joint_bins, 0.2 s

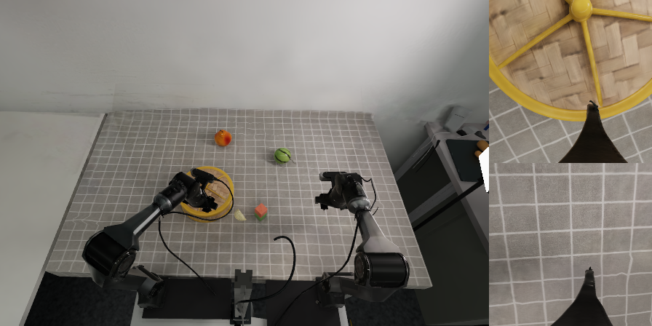R joints 0 77 -56 -6 65 4, 255 -323 137, 12 -11 -99, -4 -99 11, 53. L joints -32 82 -60 3 59 -10, 261 148 136, 20 -8 -98, -40 -91 -1, 52. Camera -163 18 1023, 56 -2 -83, 0 -100 3

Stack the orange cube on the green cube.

128 128 128 128 128 128 139 128 127 130 129 127 127 134
